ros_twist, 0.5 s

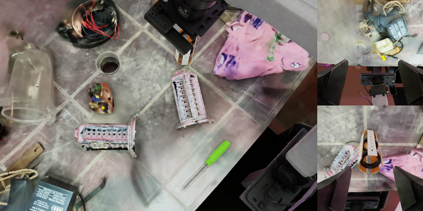R 333 -271 116, 25 -1 -97, 8 -100 3, 72. L 271 267 309, 49 -1 -87, -1 -100 1, 87. Camera 151 8 743, 19 -20 -96, -71 -71 0

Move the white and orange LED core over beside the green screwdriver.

right_twist: {linear: {x: -0.001, y: -0.001, z: -0.079}, angular: {x: 0.00, y: -0.01, z: 0.00}}
right_gripper: {position: 0.061}
left_twist: {linear: {x: 0.000, y: 0.000, z: 0.000}, angular: {x: 0.00, y: 0.00, z: 0.00}}
left_gripper: {position: 0.087}
